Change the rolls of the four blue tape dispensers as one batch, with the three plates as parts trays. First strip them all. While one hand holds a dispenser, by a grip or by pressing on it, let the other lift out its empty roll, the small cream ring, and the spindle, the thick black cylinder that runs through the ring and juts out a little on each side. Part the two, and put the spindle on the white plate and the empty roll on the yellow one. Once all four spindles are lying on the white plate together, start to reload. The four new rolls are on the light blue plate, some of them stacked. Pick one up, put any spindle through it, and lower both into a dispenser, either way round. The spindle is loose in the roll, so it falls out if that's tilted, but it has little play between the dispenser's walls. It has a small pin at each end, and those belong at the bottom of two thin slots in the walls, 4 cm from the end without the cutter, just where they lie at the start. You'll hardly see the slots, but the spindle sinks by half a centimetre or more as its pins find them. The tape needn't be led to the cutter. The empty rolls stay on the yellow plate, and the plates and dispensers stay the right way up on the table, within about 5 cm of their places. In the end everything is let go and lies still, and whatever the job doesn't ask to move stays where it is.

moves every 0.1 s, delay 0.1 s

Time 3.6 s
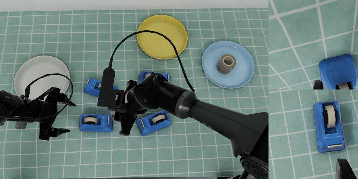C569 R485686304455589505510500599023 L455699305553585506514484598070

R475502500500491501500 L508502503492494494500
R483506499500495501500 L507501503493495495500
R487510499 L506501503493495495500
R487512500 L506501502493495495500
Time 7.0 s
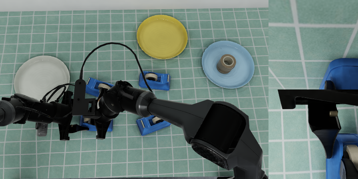C569 R469702303453588500502501600014 L466708305562578501499500600049

R500503499500500500493 L497504497
R500503499500500500493 L497503497
R500503499 L497503497
R501503499 L498503497
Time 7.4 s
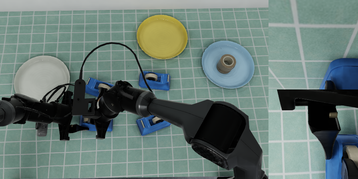C569 R469702303452588500502501600010 L466708305562578501499499600049

R501503499 L498502498
R500500499 L499502498
R500497499 L499502498
R500494499 L499501499
R499493499 L499501499
R500493501
R501493503
R501494503
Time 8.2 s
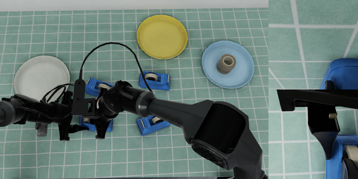C569 R469701303453588500502501600010 L466708305562578501499499600049

R501494503
R501494503
R501494503
R501494503
R501494503
R500494503
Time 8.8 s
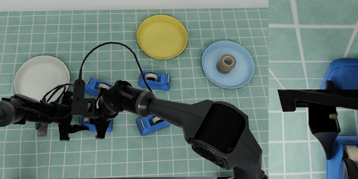C569 R469701303453588500501501600010 L466708305562578501499499600049

R500495502
R501497501
R501498500
R501498500
